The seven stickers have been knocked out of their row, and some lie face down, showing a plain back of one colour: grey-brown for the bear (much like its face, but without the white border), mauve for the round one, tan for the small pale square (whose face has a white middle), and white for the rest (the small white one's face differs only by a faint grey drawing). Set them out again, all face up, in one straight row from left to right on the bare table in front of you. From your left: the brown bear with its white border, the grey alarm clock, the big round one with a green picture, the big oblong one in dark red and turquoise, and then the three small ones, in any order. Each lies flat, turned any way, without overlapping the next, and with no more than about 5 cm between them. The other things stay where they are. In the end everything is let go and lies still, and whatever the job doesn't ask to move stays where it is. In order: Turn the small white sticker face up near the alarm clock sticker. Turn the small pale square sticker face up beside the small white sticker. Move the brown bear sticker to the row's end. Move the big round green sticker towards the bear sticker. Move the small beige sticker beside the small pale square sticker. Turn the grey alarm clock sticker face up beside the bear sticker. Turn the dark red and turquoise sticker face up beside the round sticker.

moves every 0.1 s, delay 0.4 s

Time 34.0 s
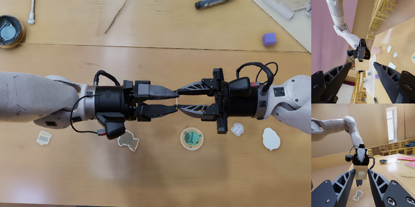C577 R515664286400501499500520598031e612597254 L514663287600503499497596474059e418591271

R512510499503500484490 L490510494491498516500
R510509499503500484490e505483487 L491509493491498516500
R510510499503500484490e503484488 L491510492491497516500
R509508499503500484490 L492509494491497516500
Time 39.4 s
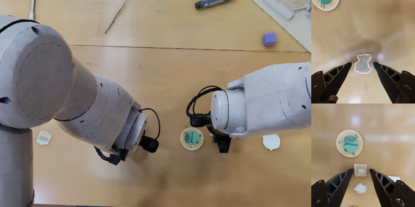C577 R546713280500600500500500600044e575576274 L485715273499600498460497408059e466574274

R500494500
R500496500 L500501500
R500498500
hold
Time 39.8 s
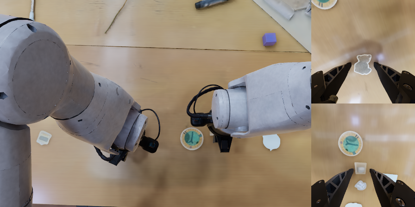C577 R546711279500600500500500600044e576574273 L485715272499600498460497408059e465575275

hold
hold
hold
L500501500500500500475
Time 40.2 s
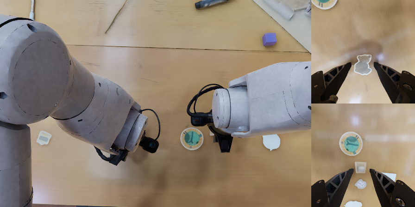C577 R546710280500600500500500600044e576573272 L485715272499600498460497408059e465575275

L500501500500500500475
L499499499500500500485
L499500499500500500492
L499500499500500500492
L499500499500500500492
hold
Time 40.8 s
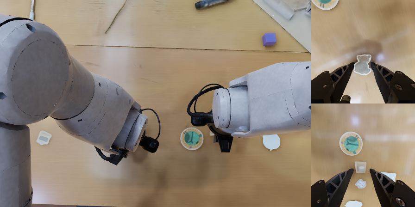C577 R546710279500600500500500600044e576573272 L486715273499600498460498408043e465574275

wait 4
L492489501500499500490
L485479502500497500490
L475481505500492501490
L469487505500489501490
L471491504500489500490
L471495504500488500490
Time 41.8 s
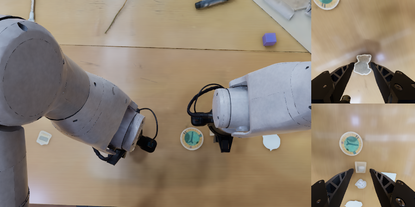C577 R546710280500600500500500600044e576573272 L483712273499600498461498408043e463572274

L467499505500486500490
L475500504500489500490
L477503504500491500490
L477505505500491500490
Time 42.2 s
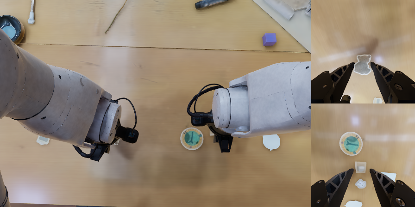C577 R546710280500600500500500600044e576573272 L472707275499600498475498403043e455566271

L476506505500491500490
L482505504500493500490e484505500
L490503503500496500490
L494506502
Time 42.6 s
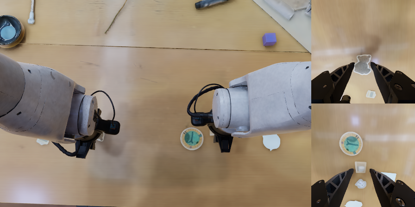C577 R546710280500600500500500600044e576573272 L461708277500600498490498401043e447566270

L494508501
L494508501500499501490
L496507502
L496506502
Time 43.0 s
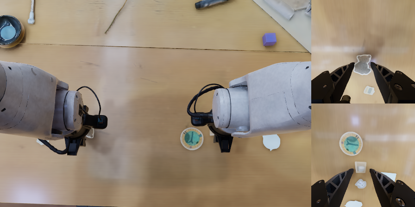C577 R546710280500600500500500600044e576573272 L455710279500600498498498400043e442568271

L496505502
L497504502
L498503501
L499504501
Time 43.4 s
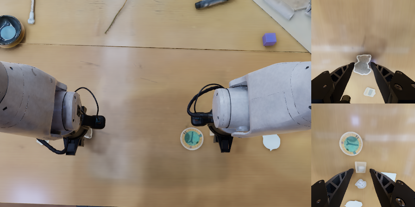C577 R546710280500600500500500600044e576573272 L453713279500600498499498400043e442570272

L500505501
L500503501
hold
hold
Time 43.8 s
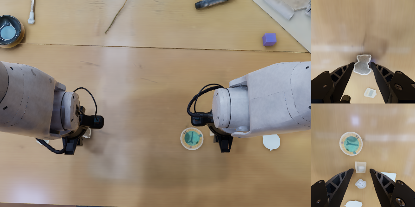C577 R546710280500600500500500600044e576573272 L452714279499600498499498400043e441572273

hold
R500500500500500500533 L500500501500499500514
R500500500500500500533 L500500500500499500514
R500500500500500500520 L500500500500500500510
hold
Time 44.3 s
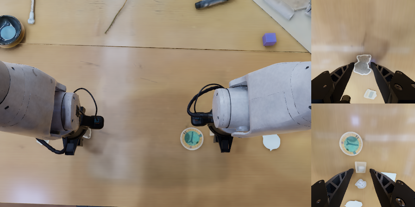C577 R546710280500600500500500600044e576573272 L452715279499600498499498400043e441572273

hold
hold
hold
R496490498 L494489498
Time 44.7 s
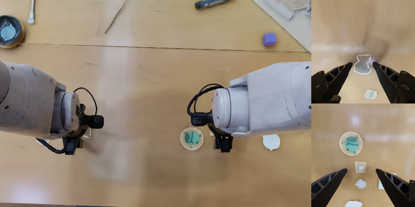C577 R546710280500600500500500600076e576573272 L452715279499600498500498400055e441572273

R491480497 L487478496
R482482496 L475479494500498500500
R476489493 L469486491
R477493492 L470491491500498500500
R479500493499499500500 L473495491500498500500
R481506494 L475499492
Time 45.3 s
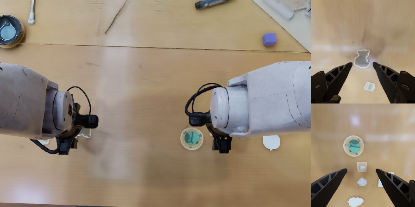C577 R544705278500600500501500600077e575570270 L448710279500600498500498400055e440568270

R484508494 L478500493499498500500
R487507495 L483500496
R490506496 L486500498
R494506498 L490502498
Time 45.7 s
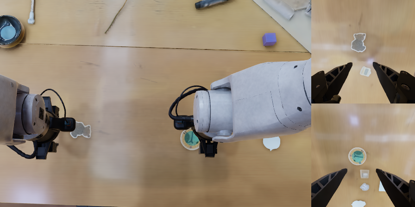C577 R535703276500600499501501600077e572570271 L436707275500600498502498400055e435564266

R497507499 L492504499
R498507499 L493505499e492505500
R497506499 L494504499e492504499
R497505500 L495503499
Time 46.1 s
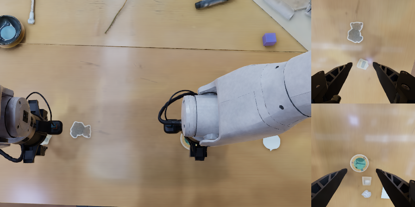C577 R531706274500600499501501600077e568573274 L430707274500600497503497400055e432564265

R498505500 L495503498
R498505500 L495503499
R498505499 L495503499
R498504499 L496502500
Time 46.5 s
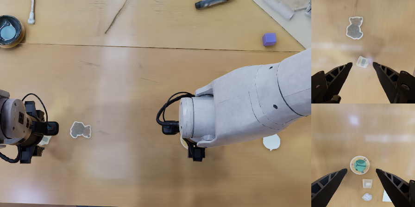C577 R530708274500600499501501600077e567575275 L428709273500600497503497400055e429566265

R499502500 L498501499
hold
hold
hold
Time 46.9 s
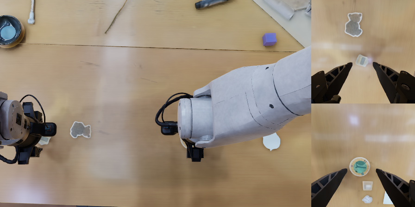C577 R529709274500600499501501600077e567576276 L426710273500600497503497400055e429567265

R500503499
R500505498
R501506498
R501506499
R501505499
R501505499
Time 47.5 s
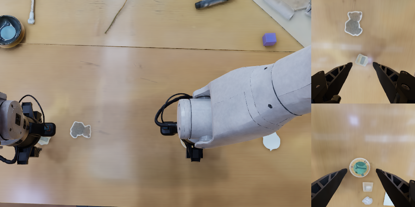C577 R529710274500600499500501600077e566577276 L426710273500600497503498400055e428567265

R501505499
R501506499
R501505499
R502504499
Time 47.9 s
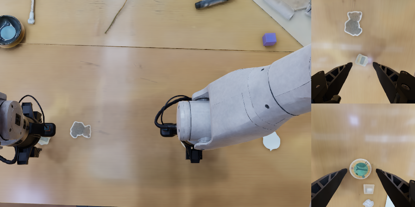C577 R529712273500600499500501600077e566579277 L426710273500600497503497400055e428567265

R501504500
R501504500
R501504500
R501504500
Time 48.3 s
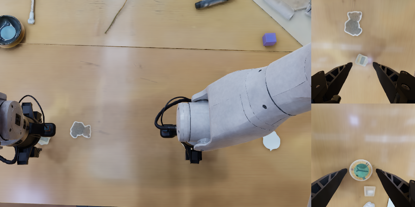C577 R529714273500600499500501600077e565580278 L426710273500600497503497400055e428567265

R501504500
R501504500
R501504500
R500500500
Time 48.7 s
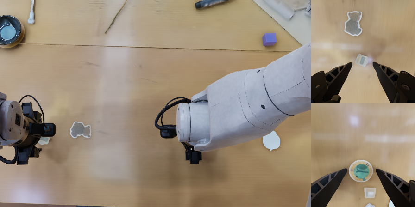C577 R529715273500600499500501600077e565581278 L426710273500600497503497400055e428567265

hold
R500499500
R500498500
hold
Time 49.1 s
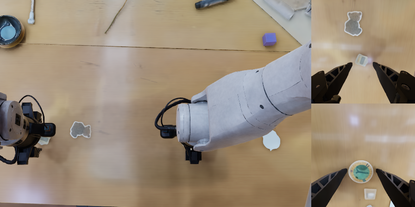C577 R529716273500600499500501600077e565582278 L426710273500600497503497400055e428567265

R501500500
R502502500
R502502499
R501501499
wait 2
R501501500
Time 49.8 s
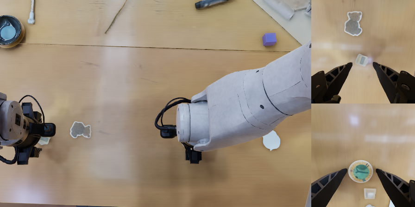C577 R529716273500600499500501600077e565582278 L426710273500600497503497400055e428567265

R501502500
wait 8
R501502500500500500475
R501502500500500500475
R501499500500500500484
R501499500500500500491
R501499501500500500491
R501500501500500500491
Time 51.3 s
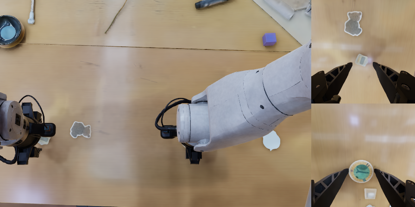C577 R529716272500600499500501600061e565582278 L426710273500600497503497400055e428567265

hold
hold
hold
hold
R492490503
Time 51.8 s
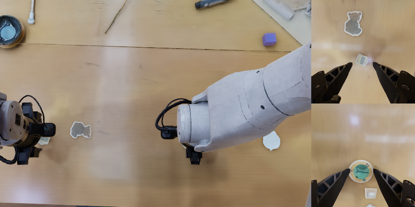C577 R529716272500600499500501600061e564581278 L426710273500600497503497400055e428567265

R484480505
R472480506
R466485505
R467489505
R466494506
R464498506
R466500504
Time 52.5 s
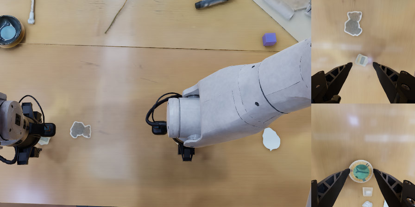C577 R522710274500600498501502600061e562578277 L426710273500600497503497400055e428567265

R468503503
R471506503
R474507502
R479506501
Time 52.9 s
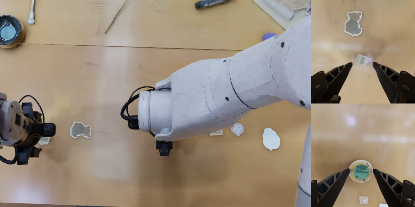C577 R509707277500600499501501600061e554579278 L426710273500600497503497400055e428567265

R487503500e484501498
R491505499e485501497
R494507501
R494508500
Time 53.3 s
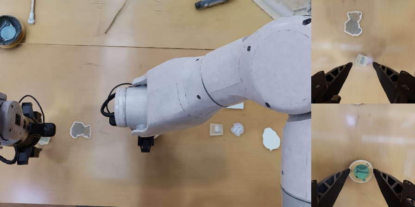C577 R499709279500600499500501600061e546583279 L426710273500600497503497400055e428567265

R495508499
R496506499
R497506498
R497505498
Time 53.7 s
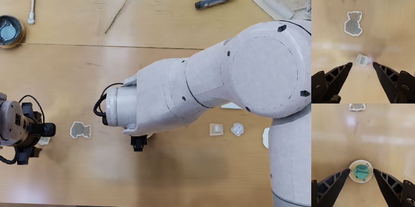C577 R495711280500600499500501600061e542584278 L426710273500600497503497400055e428567265

R498504498
R499504499
R500505499e493501498
R500504498e494500498
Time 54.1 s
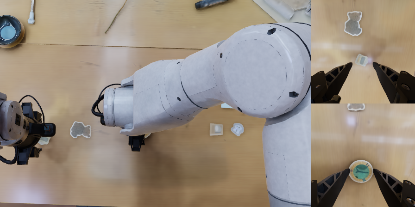C577 R494714280500600499500501600061e540586279 L426710273500600497503497400055e428567265

R500501499
hold
hold
hold
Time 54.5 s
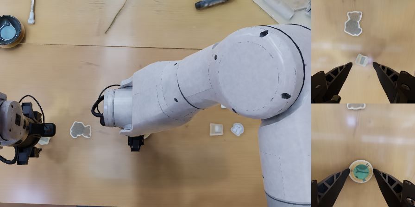C577 R494715280500600499500501600061e539587279 L426710273500600497503497400055e428567265

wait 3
R500500500500500500514 L499506502500499500500
R500500500500500500514 L499512503
R500500500500500500510 L499510504501499500500
R500496500 L500507503
R500492500 L500506502
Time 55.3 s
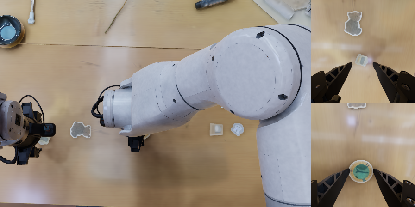C577 R494715280500600499500501600064e538587278 L426711273500600497504497400055e428568266

R499492499 L500506501
R500493500 L499504501
R500494499 L500502501
R500494499 L500501502
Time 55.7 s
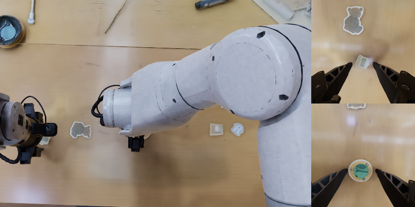C577 R494714280500600499500501600074e538586278 L426714273500600498504498400055e427571267

R500495499 L500501502
R500495499 L500501502
R500496499 L500501502
R500498499 L500501502
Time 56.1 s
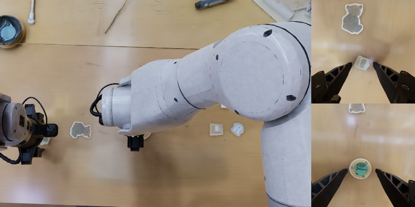C577 R493712280500600499500501600074e539584278 L426715273500600498504498400055e427572268

L500501502
L500501502
L500501502
L500501502
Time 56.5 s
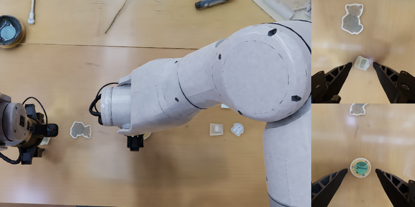C577 R493710280500600499500501600074e539583277 L426715273500600498504498400055e427572268

L500501502
L500501502
L500501502
L500500502
L500499502
hold
hold
hold
hold
L500500501
L500501501
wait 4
L500501500
L500502500
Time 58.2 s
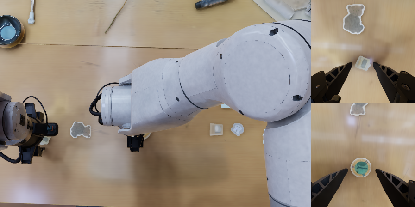C577 R494710280500600499500501600074e539583278 L426715274500600498505498400056e427572268

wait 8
L500501500
L500499500
L500499500
L500500499
L500500499
hold
L500500499
L500501499
hold
hold
hold
hold
L500501500499499500473
L500501500499499500473
L500500500500500500500
L500500500500500500513
L500500500500500500515
L500500500500500500509
hold
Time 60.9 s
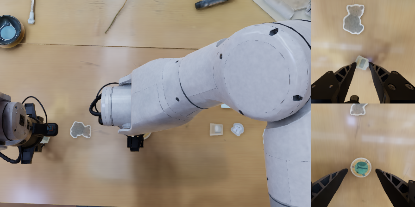C577 R494710280500600499500501600074e539583278 L426715274500600498505498400031e427572268

L500501500
L500502500499500500500
hold
hold
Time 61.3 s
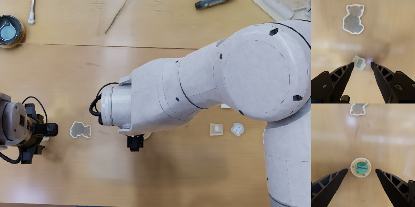C577 R494710280500600499500501600074e539583278 L426715274500600498505498400044e427572268

hold
hold
hold
hold
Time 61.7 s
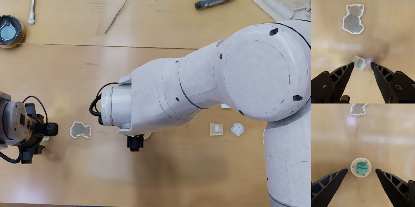C577 R494710280500600499500501600074e539583278 L426715274500600497505497400044e427572268

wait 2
L500501500500500500485
L500501500500500500485
L500502498499500500491
L500502497
L500501497
L500501497
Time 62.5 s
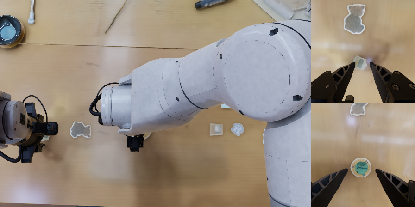C577 R494710280500600499500501600074e539583278 L425715274500600498505498400035e427572268

L500501497
L500501497
L500501497
L500501497
L500501497
L500501497
L500501497
L500501497
L500499497499500500524
L500496497499500500524
L500487501500500500515
L500479502
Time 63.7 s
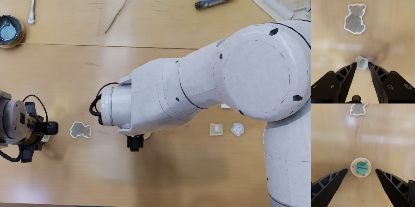C577 R494710280500600499500501600074e539583278 L425715274500600498505498400030e427572268

L501486501
L501495500
hold
hold
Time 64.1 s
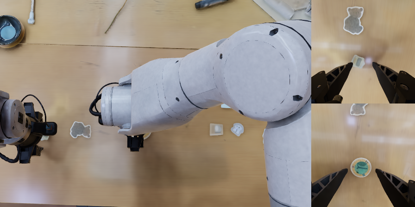C577 R494710280500600499500501600074e539583278 L425711274500600496505496400053e428569267

hold
L499504505
L499507508501500499500
L499508509
L500507508
L500505507
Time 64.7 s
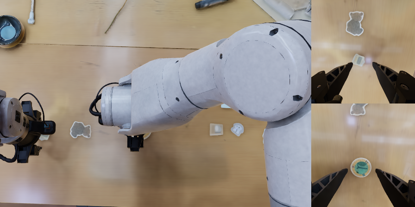C577 R494710280500600499500501600074e539583278 L425710274500600496505496400053e428567266

L500505503
L500505501
L500506501
L500505502
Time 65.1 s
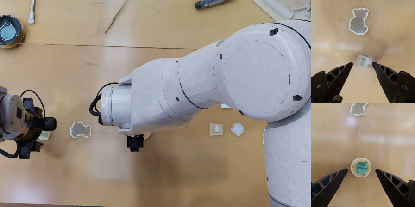C577 R494710280500600499500501600074e539583278 L425712276500600497504497400053e428570267

L500504502
L500503502
L500502501
hold
